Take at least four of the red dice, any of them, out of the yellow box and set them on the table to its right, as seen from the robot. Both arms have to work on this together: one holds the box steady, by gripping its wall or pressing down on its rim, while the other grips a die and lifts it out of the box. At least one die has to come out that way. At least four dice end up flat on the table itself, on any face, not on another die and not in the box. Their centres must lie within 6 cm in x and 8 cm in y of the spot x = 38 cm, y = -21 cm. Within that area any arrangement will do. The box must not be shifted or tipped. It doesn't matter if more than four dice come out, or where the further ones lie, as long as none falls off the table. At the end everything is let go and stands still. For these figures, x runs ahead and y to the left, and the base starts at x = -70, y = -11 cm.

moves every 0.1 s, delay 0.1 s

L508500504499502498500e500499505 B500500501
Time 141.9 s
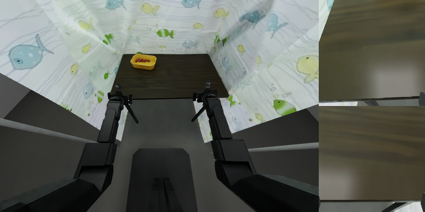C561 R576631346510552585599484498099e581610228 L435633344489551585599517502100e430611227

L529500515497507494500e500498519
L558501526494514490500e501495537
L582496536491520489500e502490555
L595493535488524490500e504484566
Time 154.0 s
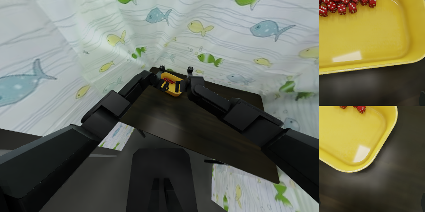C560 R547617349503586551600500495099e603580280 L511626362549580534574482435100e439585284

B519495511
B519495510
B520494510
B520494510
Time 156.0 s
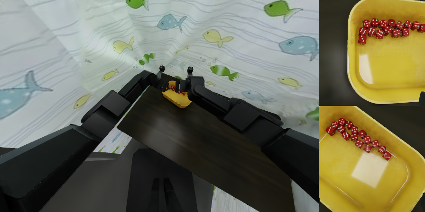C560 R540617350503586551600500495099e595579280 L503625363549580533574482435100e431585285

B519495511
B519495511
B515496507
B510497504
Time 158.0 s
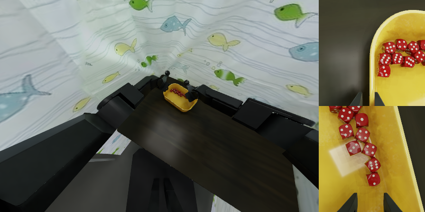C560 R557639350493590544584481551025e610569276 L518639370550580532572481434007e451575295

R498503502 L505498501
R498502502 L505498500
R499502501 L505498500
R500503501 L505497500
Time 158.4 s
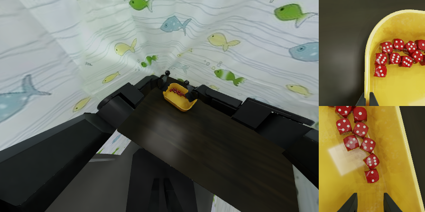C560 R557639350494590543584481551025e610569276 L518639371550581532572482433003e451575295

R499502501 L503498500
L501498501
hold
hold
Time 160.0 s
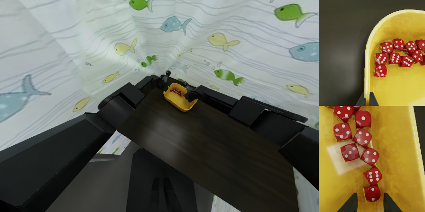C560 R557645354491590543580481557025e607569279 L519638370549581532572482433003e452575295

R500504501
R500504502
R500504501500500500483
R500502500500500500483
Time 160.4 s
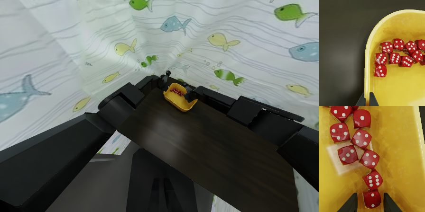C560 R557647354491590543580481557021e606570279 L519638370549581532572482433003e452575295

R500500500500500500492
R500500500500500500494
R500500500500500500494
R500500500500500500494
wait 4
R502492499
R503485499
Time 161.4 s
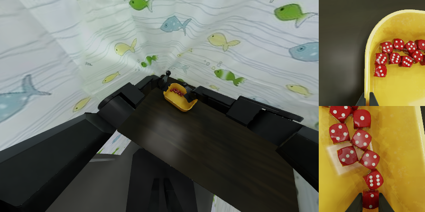C560 R557647354492590543580481557015e606570280 L519638370549581532572482433003e452575295

R505468497
R507453494
R525451488503503502490
R537456482503506502490
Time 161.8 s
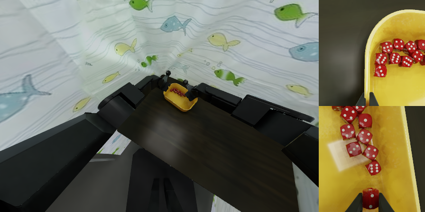C560 R557637352492591542580481557015e611567277 L519638370549581532572482433003e452575295

R549477471501510501490
R552493465500512501490
R552507457498514501490
R551504459499515501490
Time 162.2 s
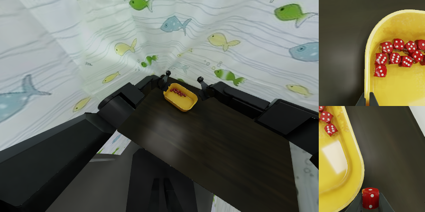C560 R576629344499589545588480543015e624560266 L519638370549581532572482433003e452575295

R552498463500516501490
R552497463500516500490
R552501462499516500490
R551505462499515500490
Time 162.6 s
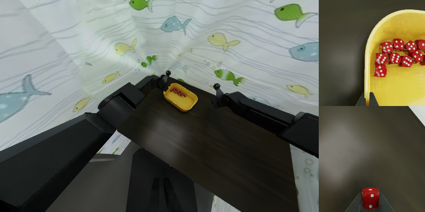C560 R595630332508589544595480523015e633557254 L519638370549581532572482433003e452575295

R544514468499514500490
R537523472499513500490
R522529483499508500490
R515533489498505499490
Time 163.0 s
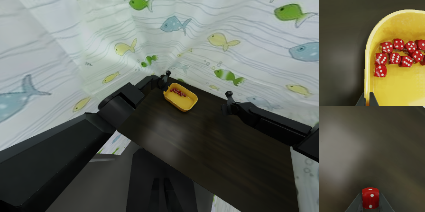C560 R612637320516589543598481503015e637555244 L519638370549581532572482433003e452575295

R504527496499503500490
R498523494
R501513493
R504506493
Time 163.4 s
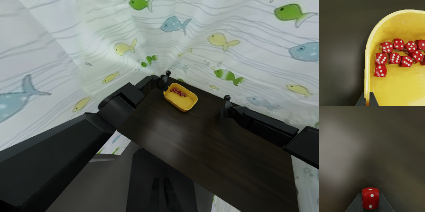C560 R613645320517589542598481500015e635560244 L519638370549581532572482433003e452575295

R503503494
R502503494
R502503494
R502503494
R502502496
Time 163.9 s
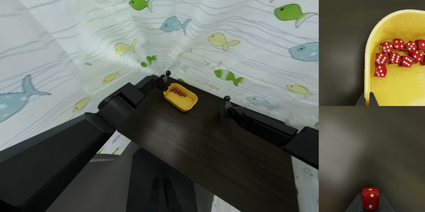C560 R614646319518589542598481500015e635560244 L519638370549581532572482433003e452575295

R502500498
R502499499
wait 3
R500499500500500500516
R500498500500500500516
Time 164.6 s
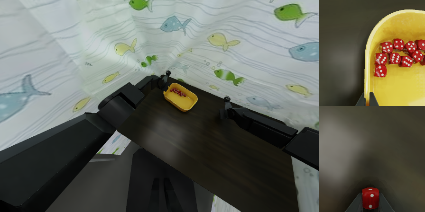C560 R614647318518589541598481500016e635560243 L519638370549581532572482433003e452575295

R499486499500500500513
R497475497
R488458504501499501500
R479449510502500502500
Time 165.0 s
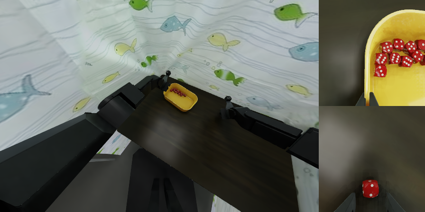C560 R614643316519590539598480499029e636558243 L519638370549581532572482433003e452575295

R460458526504499504500
R448467541505499505500
R440482545504500507500
R432494541503499508500
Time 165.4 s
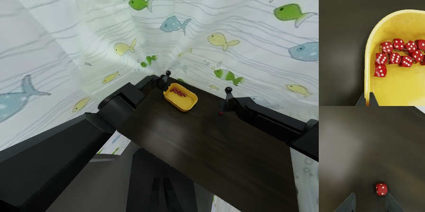C560 R603629324518590539598482496029e634558249 L519638370549581532572482433003e452575295

R441497539502501507496
R449497541502503506500
R450499540502503504500
R446502537501502504500
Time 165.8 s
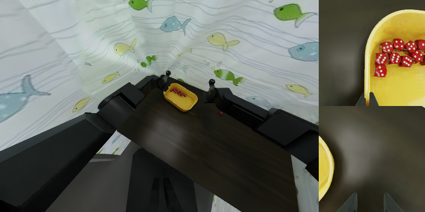C560 R580629339510591541599492494025e621569263 L519638370549581532572482433003e452575295

R446508531501502505500
R449511528501502504500
R462518522500502502500
R472520521501501502500
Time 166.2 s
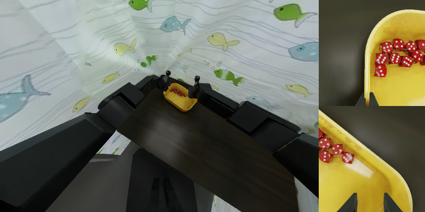C560 R559633349505591541600499491025e605576274 L519638370549581532572482433003e452575295

R488519516
R497516511
R500507508
R499500505
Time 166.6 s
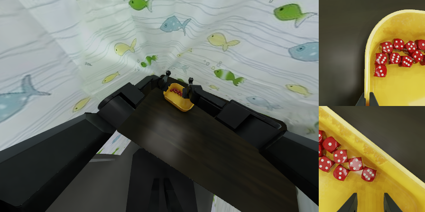C560 R555641353505591542600499491025e597579277 L519638370549581532572482433003e452575295

R496496504
R495496504
R495496504
R495496504
R496496504
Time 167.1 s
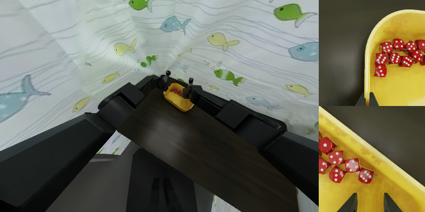C560 R555642354505591541600499490025e597580277 L519638370549581532572482433003e452575295

R498496504
R500497503
hold
hold
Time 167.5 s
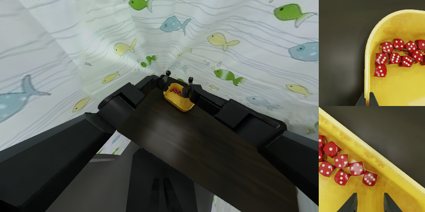C560 R554641355505591542600499490025e596579278 L519638370549581532572482433003e452575295

hold
R498503502500504500500
R498506503500507500500
R496509503499505500500
R500509503
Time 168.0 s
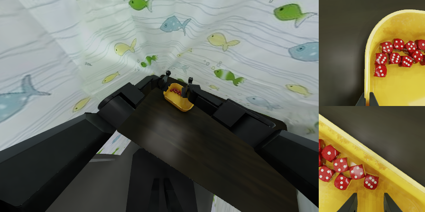C560 R553642355506591541599500485025e594580278 L519638370549581532572482433003e452575295

R505506503
R505504503
R502505504
R500506503
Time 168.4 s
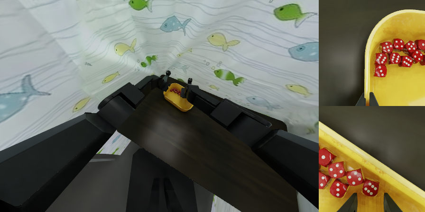C560 R554645356508591541599499484025e592581279 L519638370549581532572482433003e452575295

R501505502
R501504502
R502504502
R501502502501500500483
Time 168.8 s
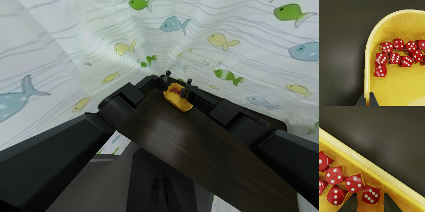C560 R554647357508591541599499484025e591581279 L519638370549581532572482433003e452575295

R500500501500500500483
R500500499500500500493
R500500500500500500493
R500500499500500500493
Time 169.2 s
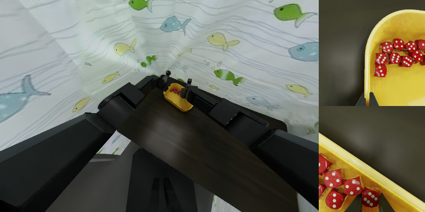C560 R554647358508591541599499483016e591581279 L519638370549581532572482433003e452575295

hold
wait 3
R501492499
R502485499
R504466497
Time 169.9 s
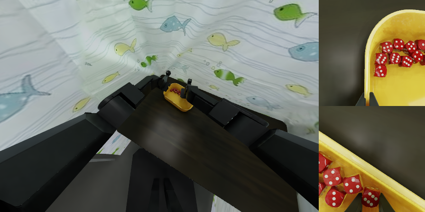C560 R553647357507591540599500483016e592581279 L519638370549581532572482433003e452575295

R508450496
R529450489504500498490
R542460479504500499490
R555481468502503498490
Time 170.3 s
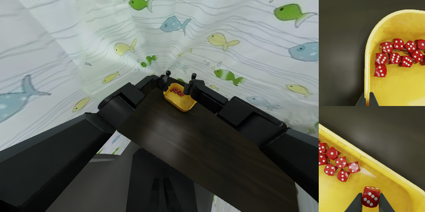C560 R558631354507591540598501482016e600577277 L519638370549581532572482433003e452575295

R560497462501505498490
R557507457499505499490
R557504458499506500490
R558501461501506499490
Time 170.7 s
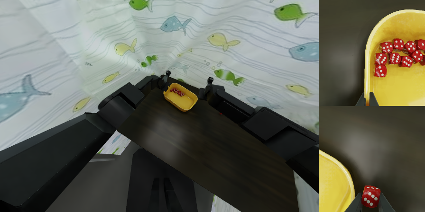C560 R580629340511591540597500474016e617574262 L519638370549581532572482433003e452575295

R558502461501506499490
R550515462499505499490
R544524468500505498490
R526532480499504499490
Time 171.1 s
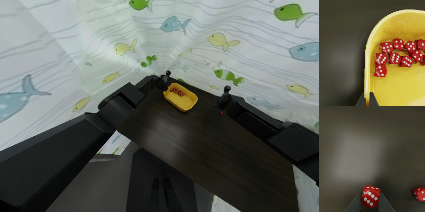C560 R599633327513590541594501467016e627571246 L519638370549581532572482433003e452575295

R518538487497504498490
R512531495498503499490
R501526496
R502516494
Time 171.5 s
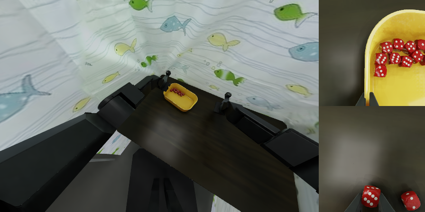C560 R604644324515590541593500464016e626573242 L519638370549581532572482433003e452575295

R504509494
R503504495
R502504496
R502503496
R502503496
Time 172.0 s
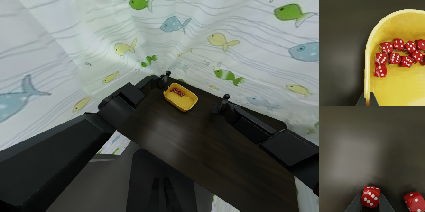C560 R604646323515590540593500464016e625575241 L519638370549581532572482433003e452575295

R501502498
R501501499
hold
hold
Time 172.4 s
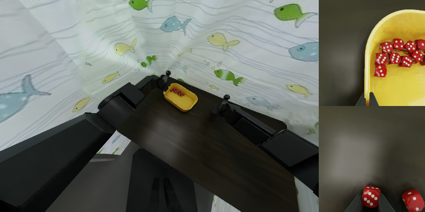C560 R605647323516591539593500464016e625575241 L519638370549581532572482433003e452575295

hold
R500499500500500500514
R500498500500500500511
R499484498500500500508
R498470496
